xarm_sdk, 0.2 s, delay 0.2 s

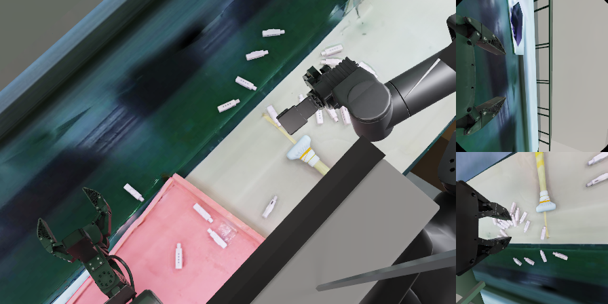R 344 -358 121, 19 -25 -95, 97 -10 22, 49. L 587 218 105, 95 -16 -27, -17 -99 1, 108. Camera 160 135 1331, 18 -19 -96, -73 -69 0
right.set_servo_cartesian([344.3, -357.9, 121.4, 166.7, 13.0, 81.3])
right.set_gripper_position(383)
left.set_servo_cartesian([587.1, 218.0, 104.9, 177.1, -74.5, -6.8])
left.set_gripper_position(850)

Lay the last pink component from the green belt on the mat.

right.set_servo_cartesian([363.6, -421.5, 154.1, 161.4, 17.8, 75.0])
right.set_gripper_position(396)
